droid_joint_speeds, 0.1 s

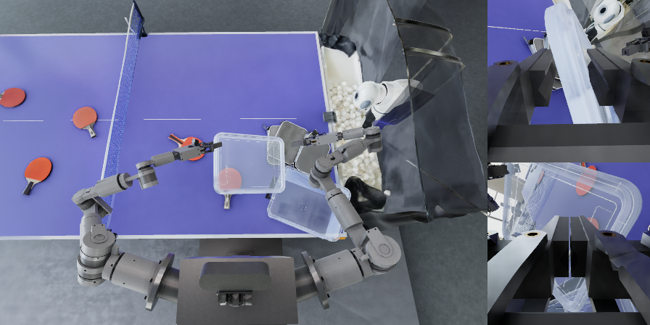R joints 165 -92 17 -75 -38 132 -80, 536 -275 337, 1 90 -43, 51 -38 -77, 0. L joints 49 54 -41 -112 -39 37 -69, 526 105 371, 44 -79 -42, -44 -60 67, 28. Camera 43 -22 1448, 34 0 -94, -1 -100 0

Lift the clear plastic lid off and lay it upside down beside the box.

[-0.21, 0.23, 0.63, 0.77, 0.04, -0.44, 0.41, 0.46, 0.00, 0.00, 0.00, 0.00, 0.00, 0.00, 0.01, 0.68]
